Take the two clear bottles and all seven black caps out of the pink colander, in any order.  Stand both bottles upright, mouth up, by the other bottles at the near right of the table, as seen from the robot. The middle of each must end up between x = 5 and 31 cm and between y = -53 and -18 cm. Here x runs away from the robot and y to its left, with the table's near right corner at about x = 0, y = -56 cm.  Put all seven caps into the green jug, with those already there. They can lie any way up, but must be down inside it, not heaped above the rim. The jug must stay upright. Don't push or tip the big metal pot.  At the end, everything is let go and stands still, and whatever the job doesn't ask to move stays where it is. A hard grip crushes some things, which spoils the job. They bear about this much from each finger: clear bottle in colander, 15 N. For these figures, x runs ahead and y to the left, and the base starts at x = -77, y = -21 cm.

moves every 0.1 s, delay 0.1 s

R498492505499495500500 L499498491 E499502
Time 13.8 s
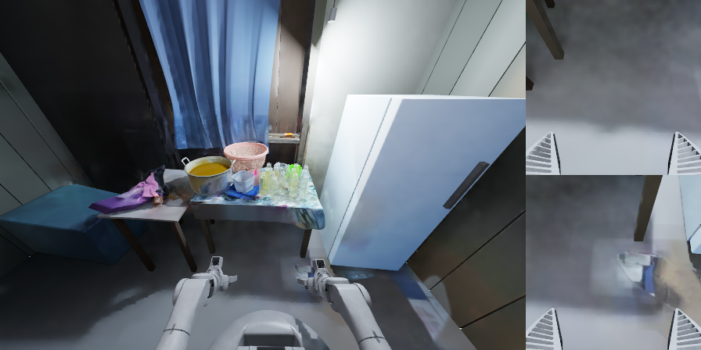C531 R563716346500587550600500499119e553609230 L451714349502587549600499499119e439609233 E500530

R495485511498490501500 L499497482
R493468522497482501500 L498496466498500500500
R491456530496475501500 L497495455496500500500
R494446537496472499500 L497494450496501500500
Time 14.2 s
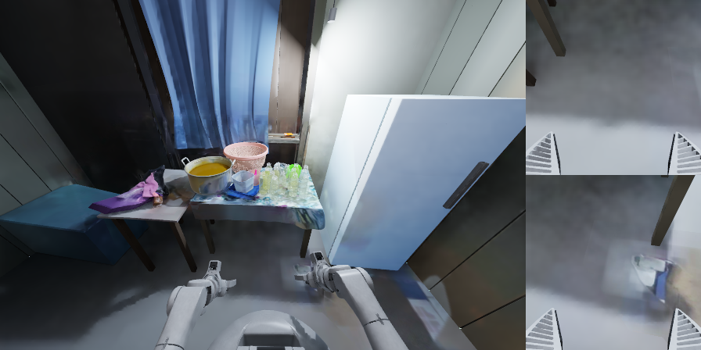C531 R558708351489589545598503518119e563609236 L450712342501588548600499499119e439608226 E500530

R497440540497471498500 L497494450497501500500
R499437541498472497500 L497494449497500500500
R503438540499474496500 L497495449496500500500
R502439537500476495500 L498494449496500500500
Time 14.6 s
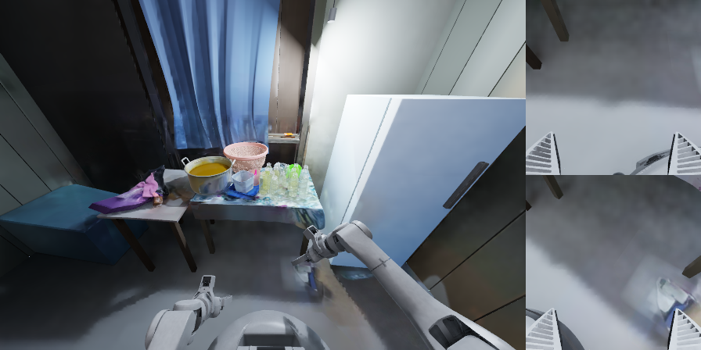C531 R552687362472591530582506557119e587603260 L448709323501589545600499499119e438603211 E500530

R502437538501478495500 L498494450496500499500
R499434536502479494500 L498494449497501499500
R498431535504480493500 L498494449497501500500
R497427534506481492500 L498493450497500500500
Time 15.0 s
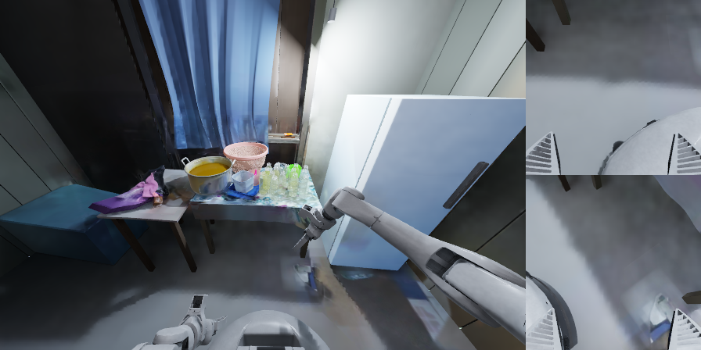C531 R549665371470594518558503581119e600586282 L447706305502591541600499498119e437595196 E500530

R495425532507481491500 L498493451497500500500
R494422529508482490500 L499493451497500499500
R493422526509483490500e507440534 L499493451497500499500
R493422523510485490500e507438529 L498492451497501500500
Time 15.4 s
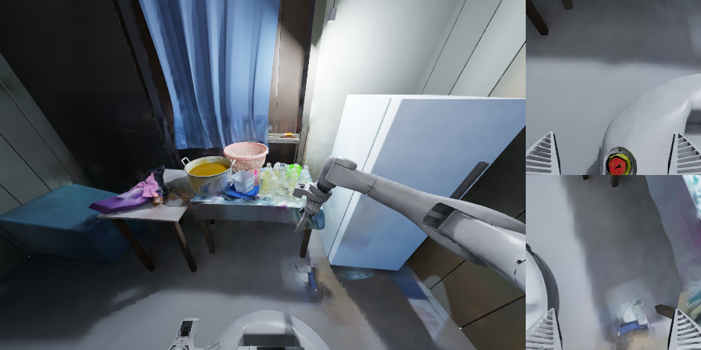C531 R547640379479596516534492594119e603567297 L445702286501593538600500498119e436584183 E500530

R495418523512487490500 L499492451497501500500
R497419517512489492500 L499494460497500499500
R501422514513492493500 L499496469
R507433518513492492500e509451503 L500498484
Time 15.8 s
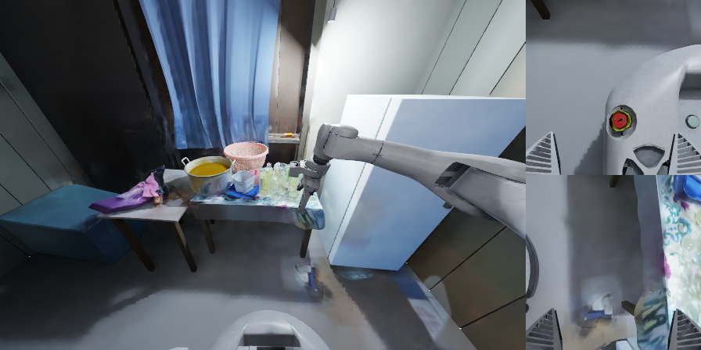C531 R545610385488596526515475596119e606547305 L443700270501594535600500497119e435572174 E500530

R509441523512491491500e508452501 L501499494
R506458528510493494500
R503481527506496497500
R501497515502498499500
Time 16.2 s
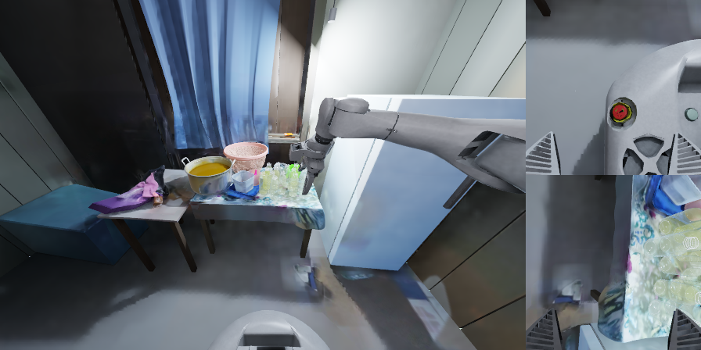C531 R548592393494592538502462593119e608533306 L443699267502594534600499497119e435569172 E500530

R500498506e499493501
R500499502e501493500
R500497502
hold
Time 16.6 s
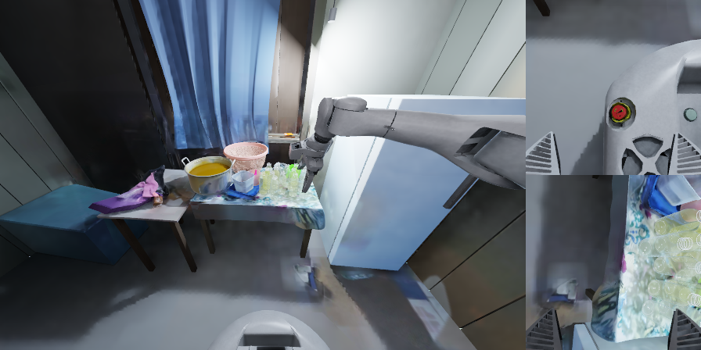C531 R548592396494592539500461592119e607531306 L443699267502594534600499497119e435569173 E500530

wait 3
B505501501
B510502502
B515503502
B518504502
B520505503
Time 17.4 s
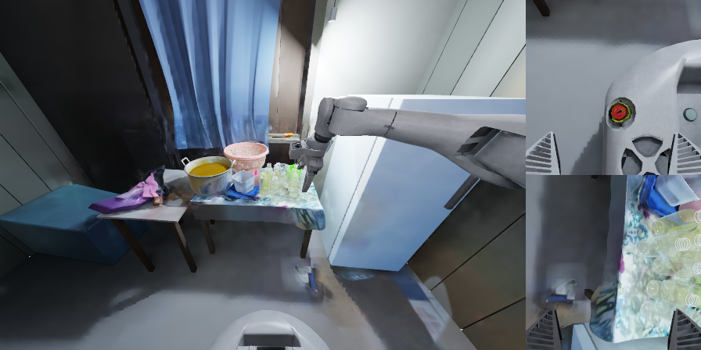C531 R548592397494592539500461592119e607531307 L443699268502594534600499497119e435569173 E500530

B521505503
B521505503
B522506503
B522506503
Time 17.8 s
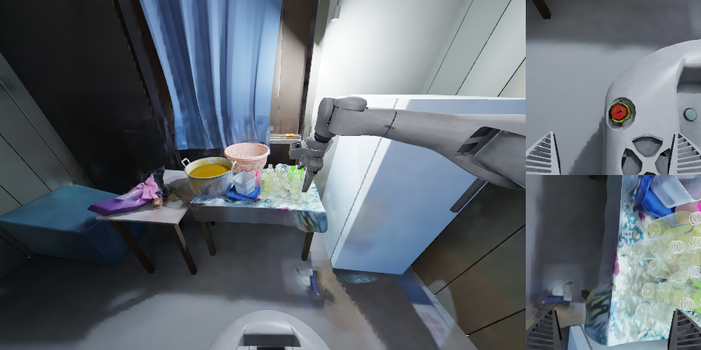C531 R547593394494592539500461592119e606532304 L442700264502594534600499498119e434570170 E500530

B522506503
B522506503
B522506503
B521506503
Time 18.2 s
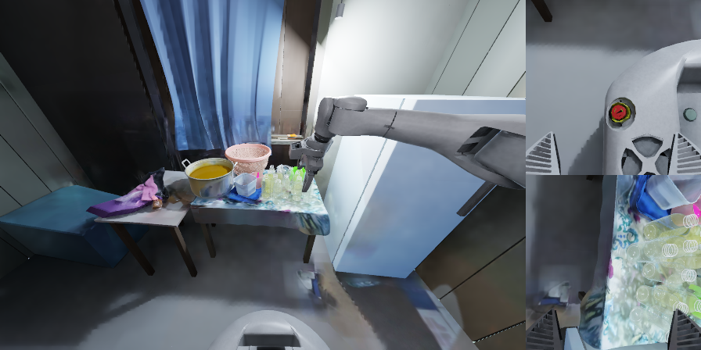C531 R544597402493592539499461592119e604536314 L441704272501594534600499499119e435574177 E500530

B521506503
B521505503
B521505503
B522505503
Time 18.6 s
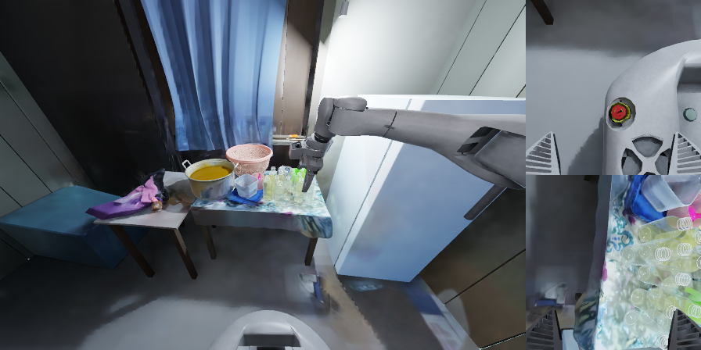C530 R545589397493592539499461592119e605528308 L442696267502594534600499498119e435566172 E500530

B522506503
B522506504
B522506504
B521506503
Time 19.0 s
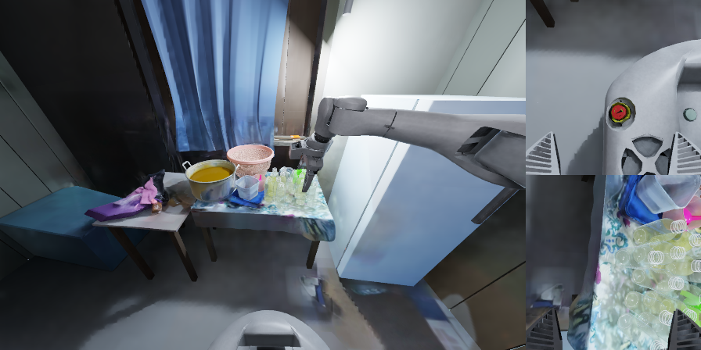C529 R545593399493592539499461592119e605532311 L442700269502594534600499499119e435570174 E500530

B521506503
B521506503
B521505503
B522505503
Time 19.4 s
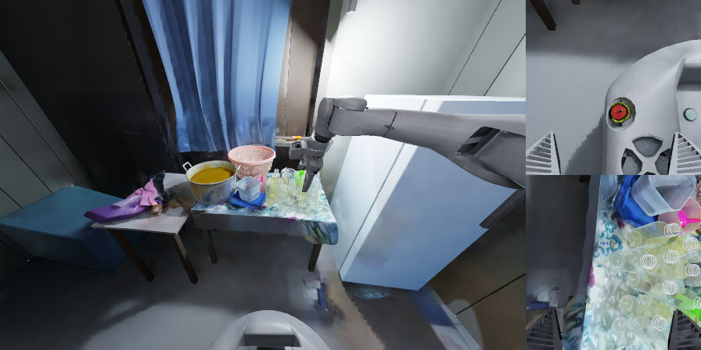C530 R547594397493592539499461592119e606533309 L443701267502594534600499499119e437571172 E500530

B522505503
B522506503
B522506503
B522506503
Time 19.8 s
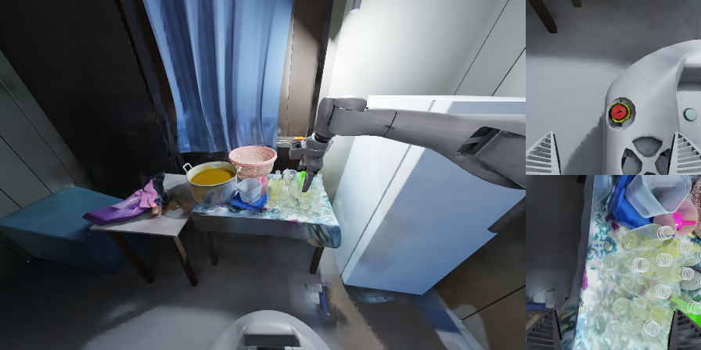C530 R546593398493592539499461592119e605533309 L442701268502594534600499498119e435570173 E500530

B521506503
B521506503
B521506503
B521506503
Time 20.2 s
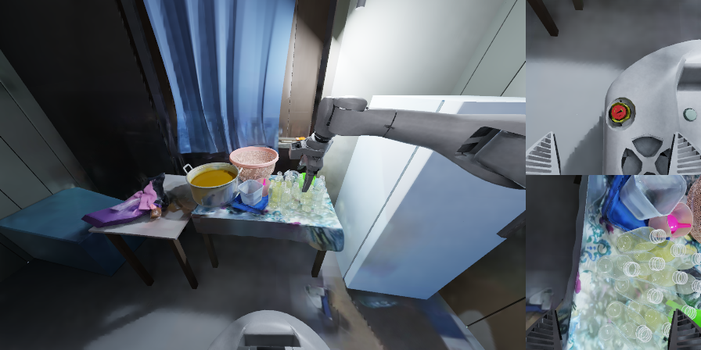C530 R546594401493592539499461592119e606534312 L443702270502594534600499499119e436571175 E500530

B522505503
B522505503
B522505503
B522506503
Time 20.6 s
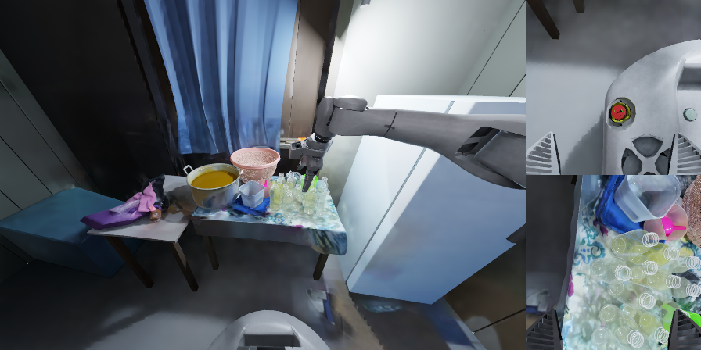C530 R545594397493592539499461592119e605533308 L442701266502594534600499499119e435571171 E500530

B522506503
B521506503
B521506504
B521506503
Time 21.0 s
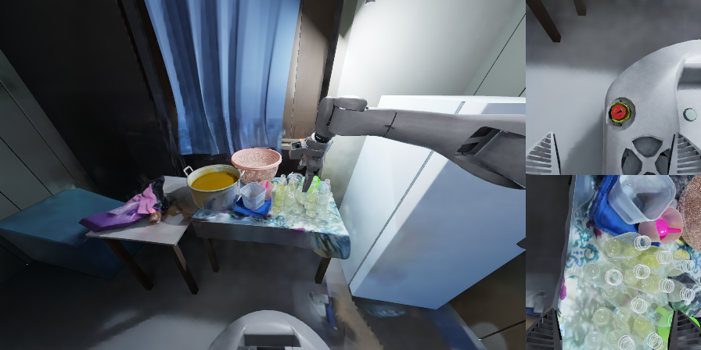C531 R547594395494592539500461592119e605534306 L442702266502594534600499497119e434572172 E500530

B521505503
B522505503
B522505504
B522506503
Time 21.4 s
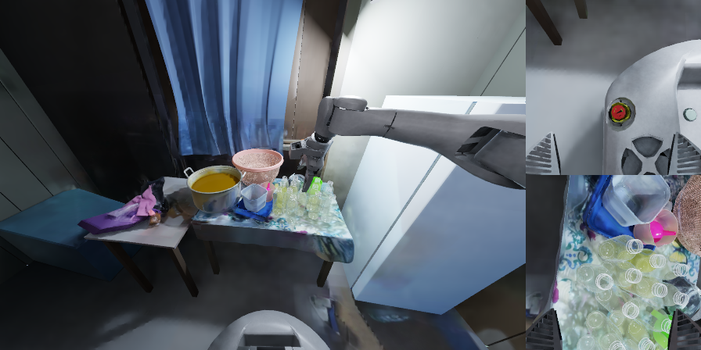C530 R546594397493592539499461592119e606533308 L443701267502594534600499499119e436571172 E500530

B522506503
B522506503
B522506503
B522506503
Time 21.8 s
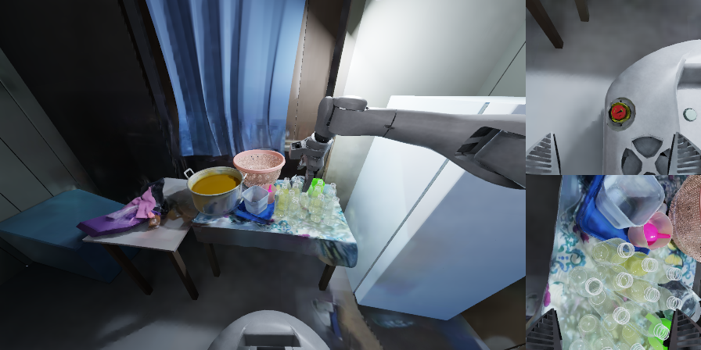C530 R546592397493592539499461592119e605532308 L442700266502594534600499498119e435570172 E500530

B521505503
B521505503
B521505503
B521506503
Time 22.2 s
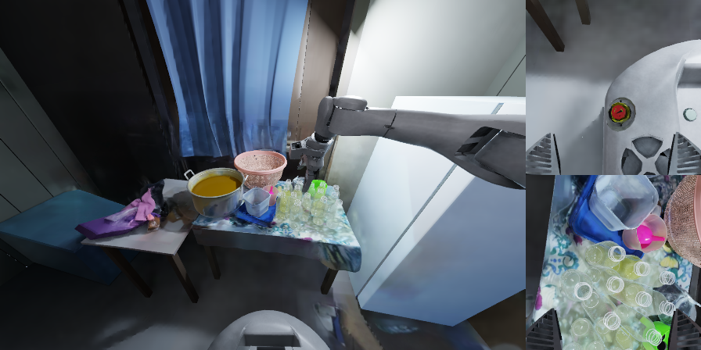C530 R544594400494592539500461592119e603533311 L440701270502594534600499498119e432571175 E500530

B522506503
B522506503
B522506503
B522506503
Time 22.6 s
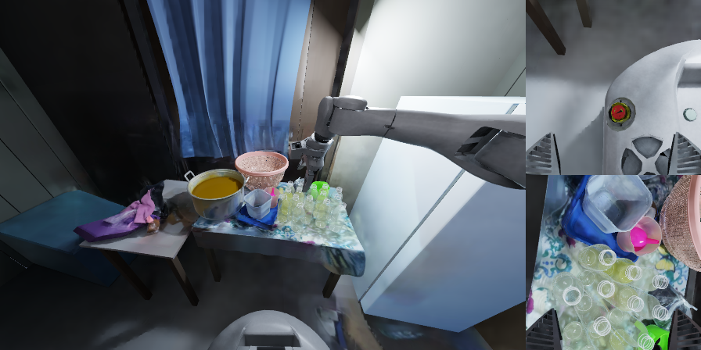C530 R546593398493592539499461592119e606533309 L442701268502594534600499498119e435571173 E500530

B522505503
B522505503
B521505503
B521506503
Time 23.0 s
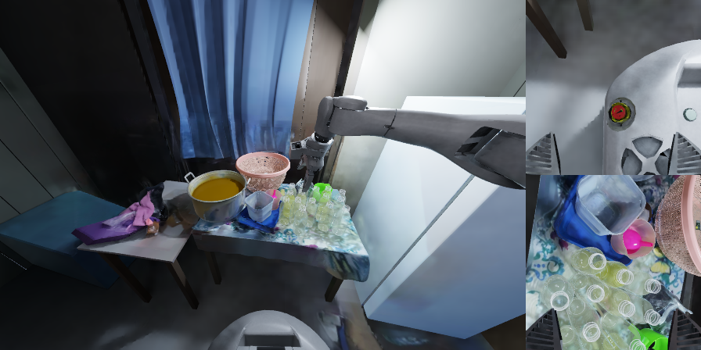C531 R544599397493592539499461592119e604538308 L441706267502594534600499499119e434576172 E500530

B521506503
B521506503
B522506504
B522505503
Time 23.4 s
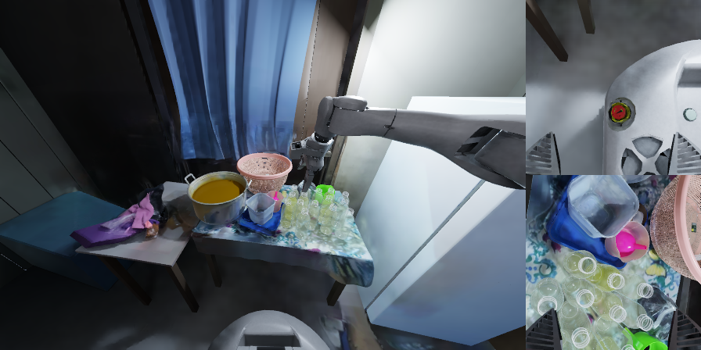C531 R548592399494592539500461592119e608531310 L444699269502594534600499498119e437569174 E500530

B522505503
B522505503
B522506503
B522506503
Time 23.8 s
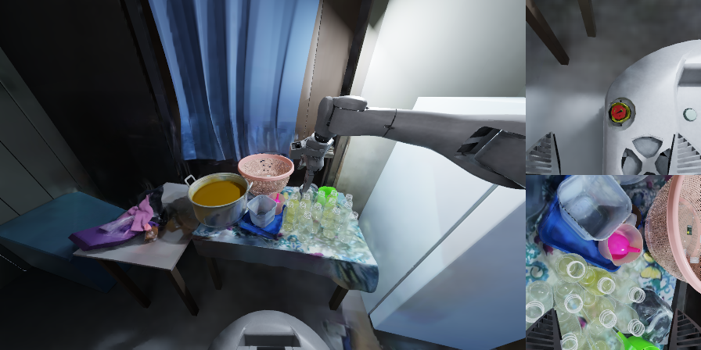C529 R544591399493592539498461592119e604530310 L442698267501594534600499500119e436568173 E500530

B521506503
B521506504
B521505504
B521505503
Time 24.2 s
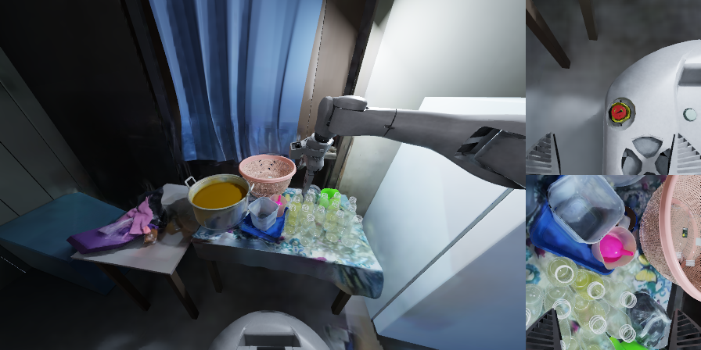C530 R550590399494592539500461592119e609529309 L446697269502594534600499498119e438567174 E500530

B522505503
B522505503
B522506503
B522506503
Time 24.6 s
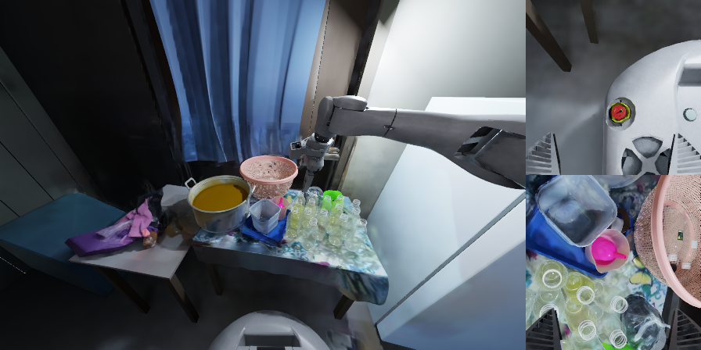C530 R545597397493592539499461592119e605537308 L442705266502594534600499499119e435574171 E500530

B522506503
B522506503
B522505503
B521505503
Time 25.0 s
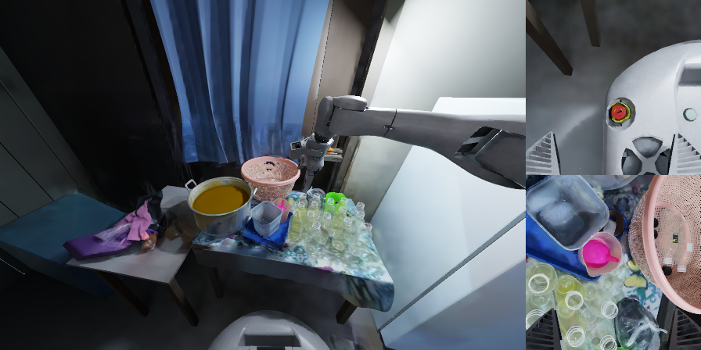C531 R544595395493592539499461592119e603535306 L440703265502594534600499498119e433573171 E500530

B521505503
B521506503
B521506503
B522506503
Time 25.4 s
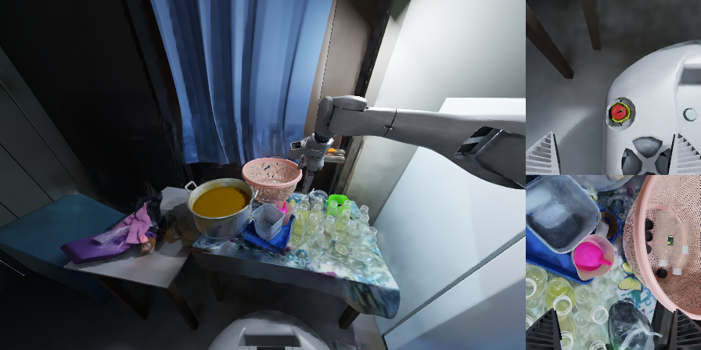C530 R545595398493592539498461592119e605534310 L443702267501594534600499500119e437572172 E500530

B522506503
B522505503
B522505503
B522505503
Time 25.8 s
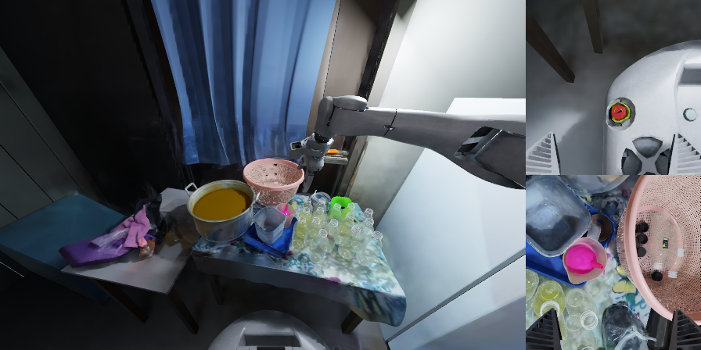C530 R545594396493592539499461592119e605533307 L443701265502594534600499499119e436571171 E500530

B522505503
B522506504
B522506503
B521506503
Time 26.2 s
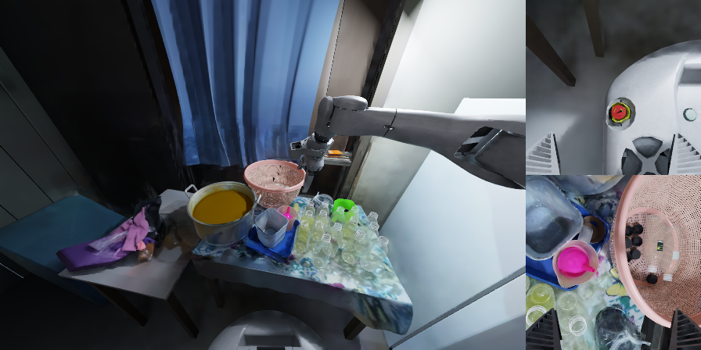C530 R546593399493592539499461592119e606533310 L443701268501594534600499499119e437570173 E500530

B521506503
B521505503
B521505503
B522505503
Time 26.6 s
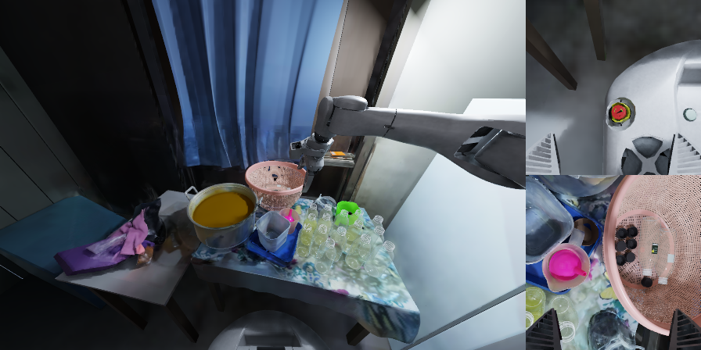C530 R543595396493592539499461592119e603535308 L440703266502594534600499499119e433572171 E500530

B522505503
B522506504
B522506504
B522506503
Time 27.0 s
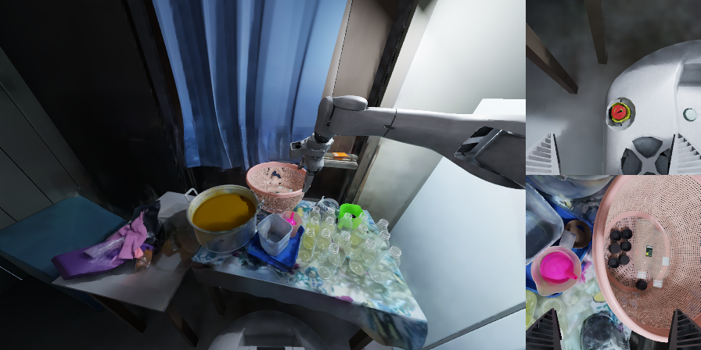C530 R545595399493592539499461592119e605535310 L442703269502594534600499499119e435573174 E500530

B522506503
B522505503
B522505503
B522505503
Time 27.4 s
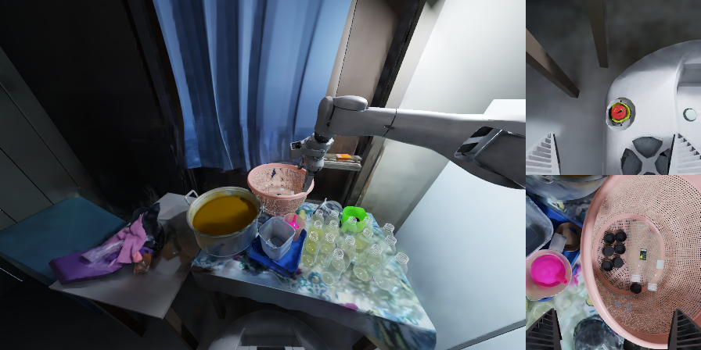C530 R544593400493592539498461592119e605533311 L442701268501594534600499499119e436571174 E500530

B521505503
B521505503
B521506503
B521506503
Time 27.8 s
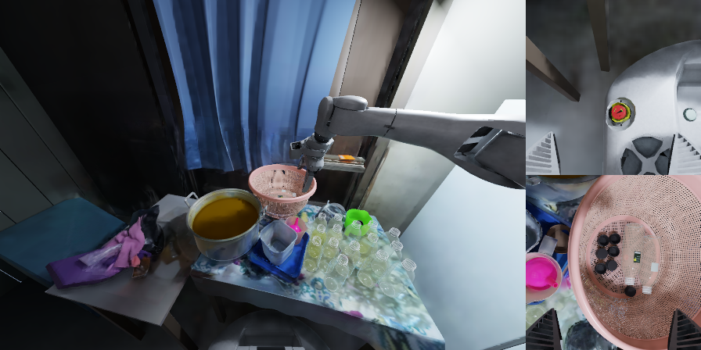C530 R546595397494592539500461592119e605534308 L442702267502594534600499498119e434572173 E500530

B522506503
B522506503
B522505503
B522505503
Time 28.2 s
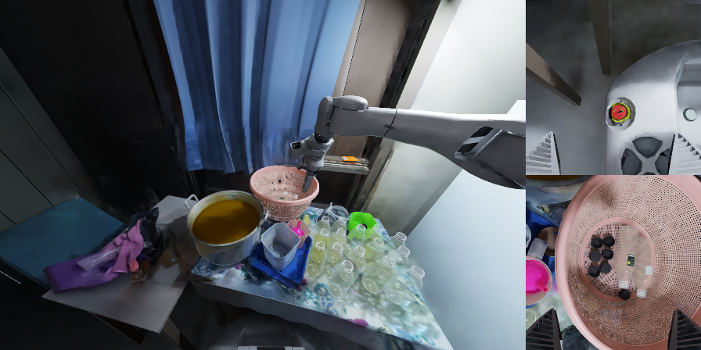C530 R547595400493592539499461592119e607534311 L444702269501594534600499499119e438572174 E500530

B522505503
B522505503
B522505503
B522506503
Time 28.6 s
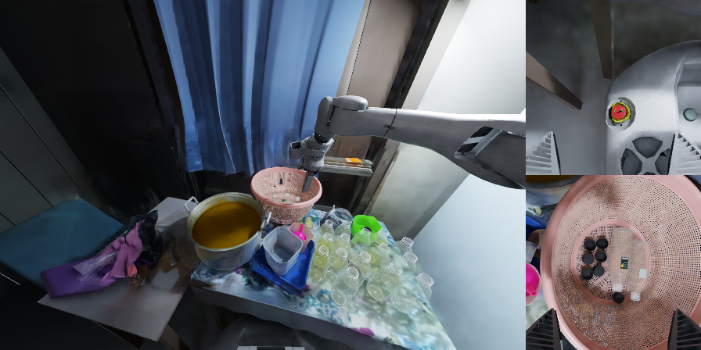C530 R546593398493592539499461592119e606532310 L443700268501594534600499499119e436570173 E500530

B522506503
B522506503
B522505503
B521505504
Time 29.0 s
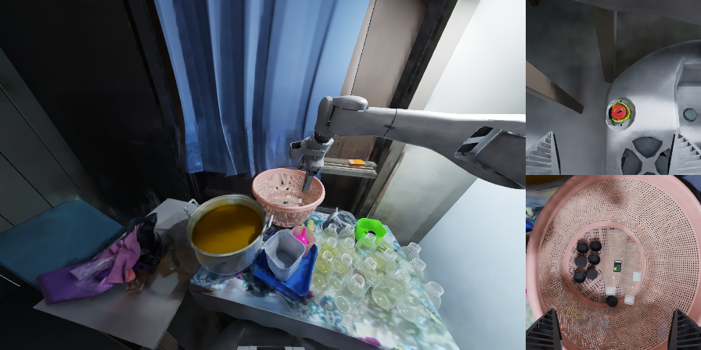C530 R544591401493592539499461592119e604530312 L441698270502594534600499499119e434568176 E500530

B517504502
B512503501
B507502501
hold
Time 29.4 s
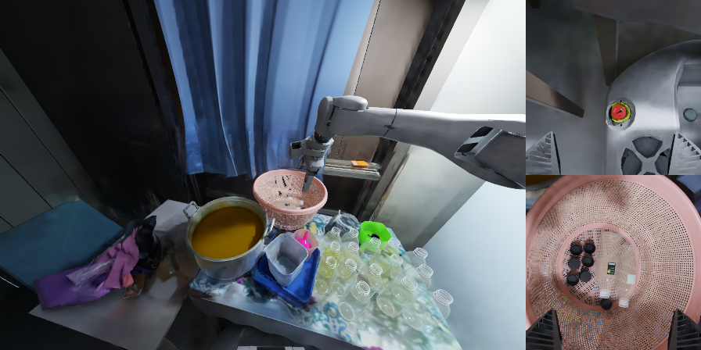C530 R547595396494592539500461592119e606534307 L442702267502594534600499498119e435572172 E500530

hold
hold
hold
E350600
E350600
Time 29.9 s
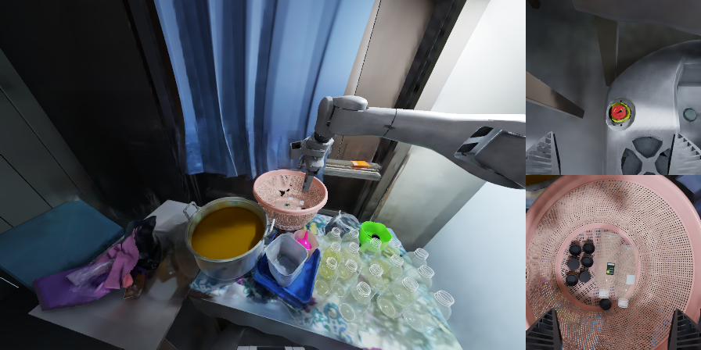C529 R546593398494592539500461592119e605532308 L442700268502594534600499498119e435570173 E496532

E394556
E467513
hold
hold
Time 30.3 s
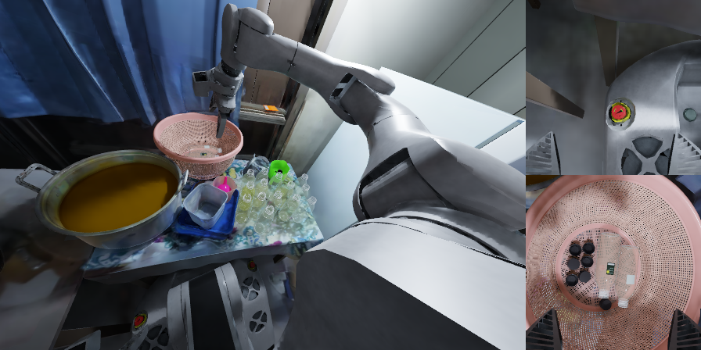C545 R471582395476592531457461582119e565522343 L439689232486594531590499544119e476559144 E470550

R501508502500501499460
R502516505500502499460
R503532510500504498460
R504544515500506497466e489508501
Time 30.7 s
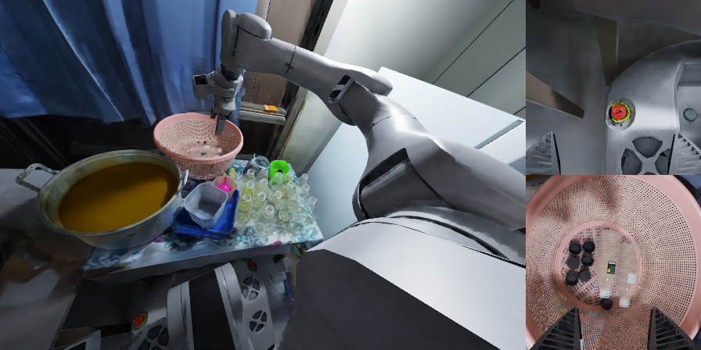C545 R471586397478592532458462582070e564523343 L439689232486594531590499544119e476559144 E470550

R504556516499507496475e485512500
R502554519499506497496
R500561517499505497500
R499566515498504497500
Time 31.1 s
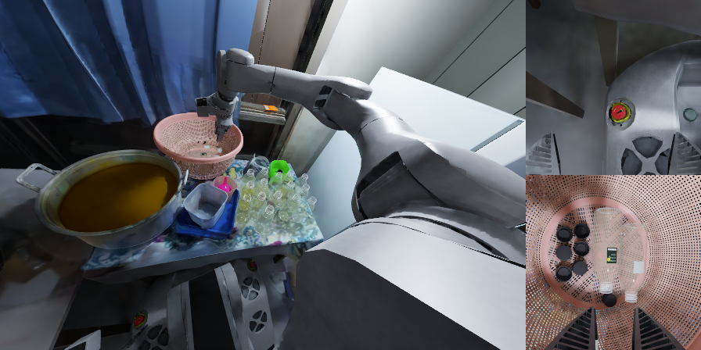C545 R473607405485593534465463586040e559530343 L439689232486594531590499544119e476559144 E470550

R497561514498502498500
R496554513
R496540509
R496528506
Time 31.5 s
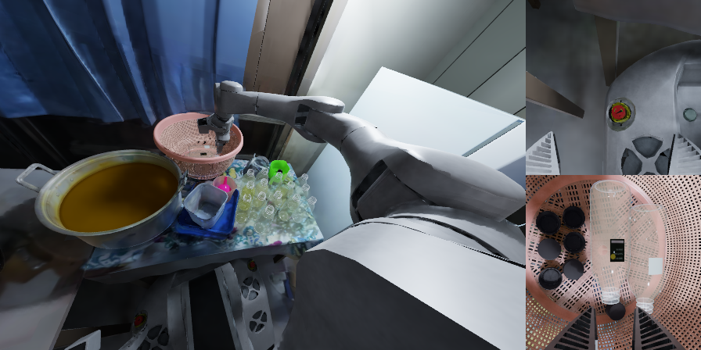C545 R472629411488594532467466588040e552540341 L439689232486594531590499544119e476559144 E470550

R497513504
R498504501
hold
R498500501
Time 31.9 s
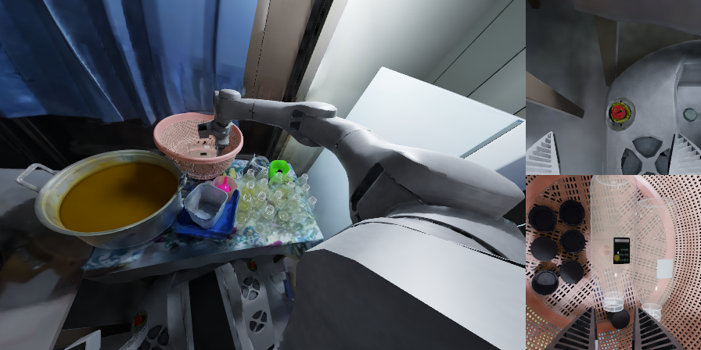C545 R472634412488594532466466588040e549543340 L439689232486594531590499544119e476559144 E470550

R498499501
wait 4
R500510503499501499500
R499519506498501499500
R498528507498500499500
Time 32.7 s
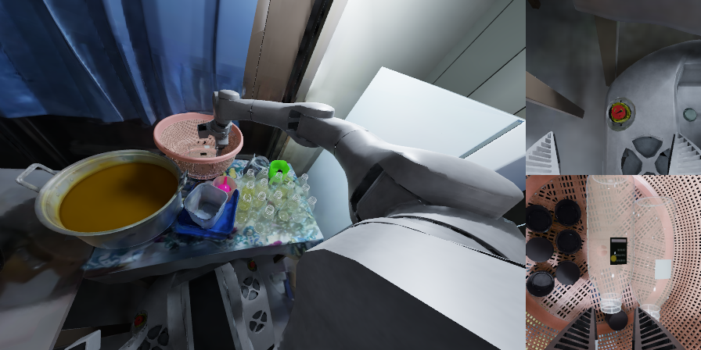C545 R471636414488594532467466588040e547545340 L439689232486594531590499544119e476559144 E470550

R498533507
R498527505
R499520503
R500510502499500499495
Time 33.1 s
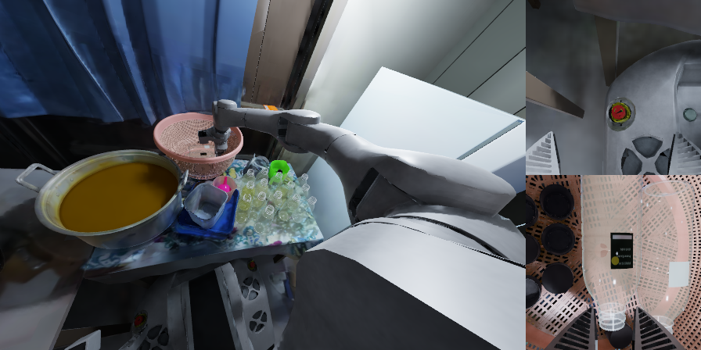C545 R470646417489595530466468588040e541549337 L439689232486594531590499544119e476559144 E470550

R500504500499500499495
hold
R501500499
R502500499
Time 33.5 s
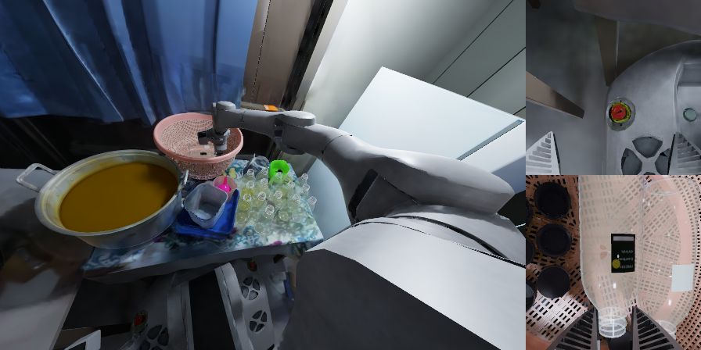C545 R470648417489595530466468589035e539550336 L439689232486594531590499544119e476559144 E470550

R502501499
R502500500500500500495
R501500500500500500495
hold
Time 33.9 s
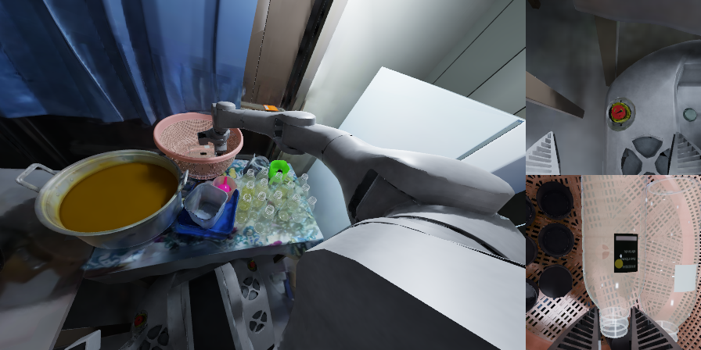C545 R470648417489595530466469589031e539550336 L439689232486594531590499544119e476559144 E470550

hold
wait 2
R500499500500500500495
R500499500500500500495
hold
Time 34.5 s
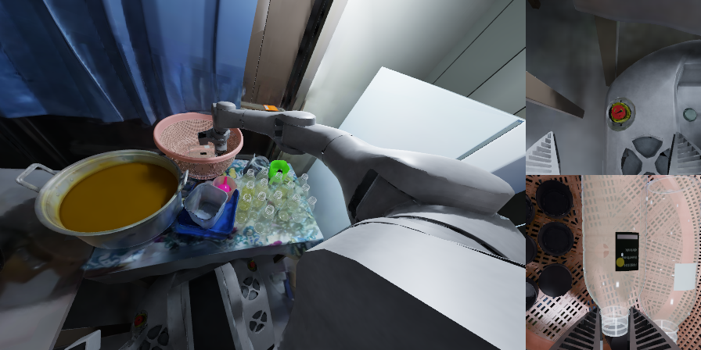C545 R470648417489595530466469589028e539550336 L439689232486594531590499544119e476559144 E470550

hold
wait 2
R501493498500500500495
R501486497500500500495
R503474496500500500495
